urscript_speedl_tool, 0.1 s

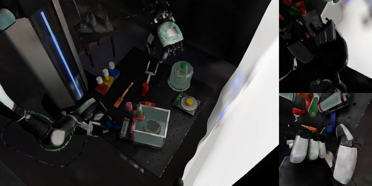R -135 873 349, 36 93 -9, -22 0 -97, 27, tips 42 100 68, 44 46 73, 24 75 5, 38 75 -8, 53 71 -22. L 72 729 592, -52 78 -37, 58 0 -82, 35, tips 21 -103 76, 22 -42 77, 16 -73 12, 32 -74 0, 49 -73 -10. Camera 902, 0 87 50, 100 0 0

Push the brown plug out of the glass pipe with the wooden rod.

speedl(in_tool([0.009, 0.002, -0.029, -0.06, 0.05, 0.02]), a=5) # right
rq_move(166) # right
set_thumb([0.000, 0.000, 0.000]) # right
set_index([0.000, 0.000, 0.000]) # right
set_middle([0.000, 0.000, 0.000]) # right
set_ring([0.000, 0.000, 0.000]) # right
set_little([0.000, 0.000, 0.000]) # right
speedl(in_tool([0.000, 0.000, 0.000, 0.00, 0.00, 0.00]), a=5) # left
rq_move(145) # left
set_thumb([0.000, 0.000, 0.000]) # left
set_index([0.000, 0.000, 0.000]) # left
set_middle([0.000, 0.000, 0.000]) # left
set_ring([0.000, 0.000, 0.000]) # left
set_little([0.000, 0.000, 0.000]) # left
